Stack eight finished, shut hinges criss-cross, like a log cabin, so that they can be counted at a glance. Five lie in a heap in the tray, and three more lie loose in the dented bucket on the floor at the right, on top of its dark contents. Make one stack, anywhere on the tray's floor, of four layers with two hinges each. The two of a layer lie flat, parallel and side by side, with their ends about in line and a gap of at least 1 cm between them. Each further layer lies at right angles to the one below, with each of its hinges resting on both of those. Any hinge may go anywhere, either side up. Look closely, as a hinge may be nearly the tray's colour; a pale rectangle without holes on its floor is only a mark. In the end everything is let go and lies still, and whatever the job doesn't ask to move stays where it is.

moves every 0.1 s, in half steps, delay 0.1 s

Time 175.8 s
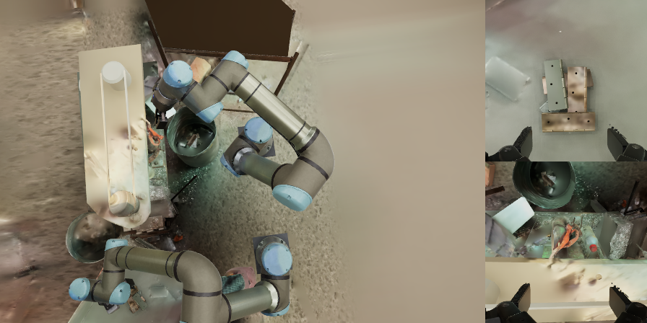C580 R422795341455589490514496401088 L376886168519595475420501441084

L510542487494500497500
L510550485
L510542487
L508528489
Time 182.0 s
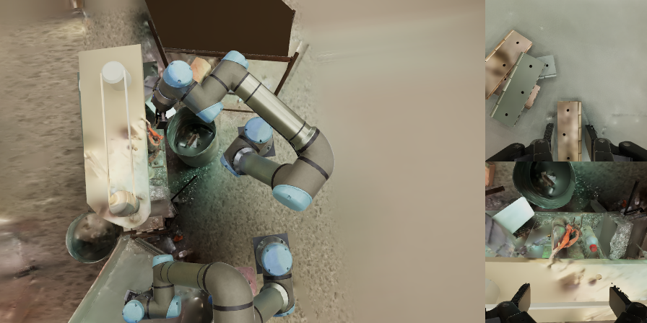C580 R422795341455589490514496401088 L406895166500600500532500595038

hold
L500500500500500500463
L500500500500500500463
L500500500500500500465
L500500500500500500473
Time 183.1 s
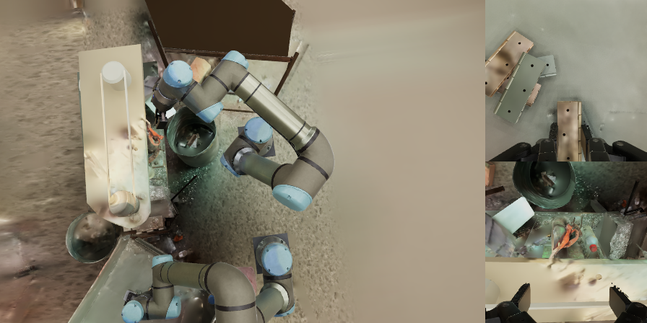C580 R422795341455589490514496401088 L407891166500600500532500595028

L505430497500508500490
L509450493500512500490
L507478495500510502490
L503490496
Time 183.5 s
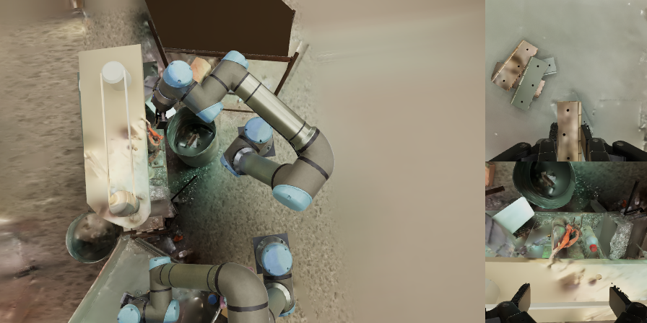C580 R422795341455589490514496401088 L408881165500600500538500593028

hold
hold
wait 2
L508512501
L515526505
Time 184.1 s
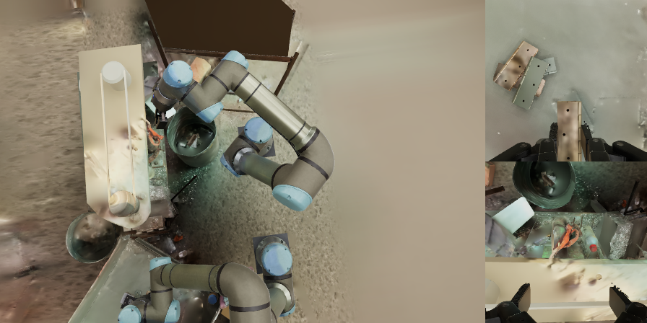C580 R422795341455589490514496401088 L408881165499600500538501592028

L527548506
L533562509
L525560508
L513550506
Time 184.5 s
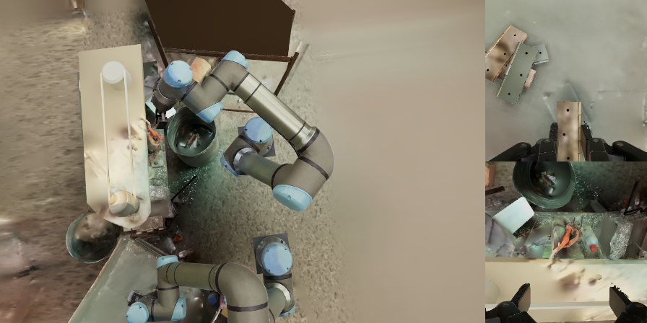C580 R422795341455589490514496401088 L413891166499600499538501592028

L502532502
L502522502
L500510502
L500508502
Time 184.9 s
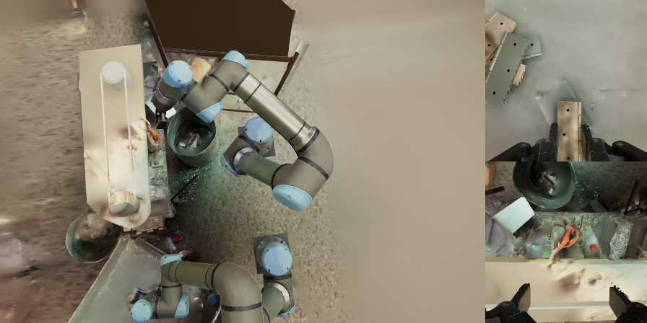C580 R422795341455589490514496401088 L414895166499600499538501592028

L500504500500498500514
L500502500500498500510
L500502500500500500510
hold
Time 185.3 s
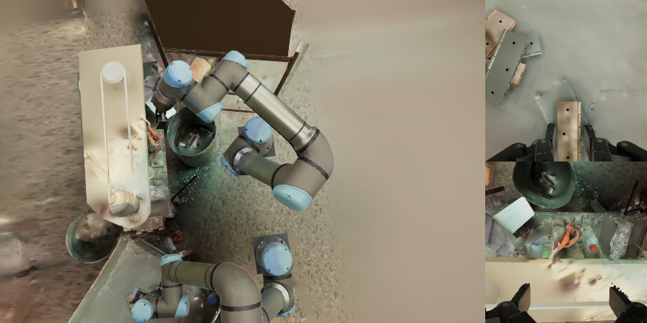C580 R422795341455589490514496401088 L414895166499600499537501593038

hold
hold
hold
L500484500
L500468500
